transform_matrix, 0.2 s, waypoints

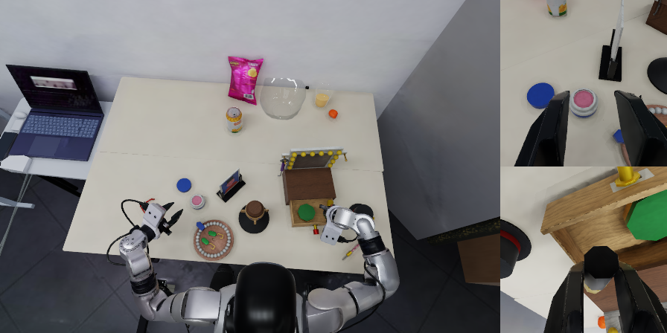R 295 -225 101, 31 -5 -95, 26 97 3, 21. L 258 282 173, 77 -48 -42, -53 -85 0, 34. Camera 56 42 1001, 40 2 -92, 7 -100 1
right matrix: -0.917 0.255 0.306 0.295 0.253 0.966 -0.047 -0.225 -0.307 0.035 -0.951 0.101; gripper: 0.021
left matrix: 0.356 -0.529 0.770 0.258 -0.219 -0.849 -0.481 0.282 0.908 0.003 -0.418 0.173; gripper: 0.034

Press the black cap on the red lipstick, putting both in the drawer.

right matrix: -0.920 0.222 0.323 0.300 0.212 0.975 -0.067 -0.217 -0.330 0.007 -0.944 0.102; gripper: 0.000
left matrix: 0.355 -0.529 0.770 0.257 -0.220 -0.848 -0.482 0.282 0.909 0.002 -0.418 0.173; gripper: 0.036
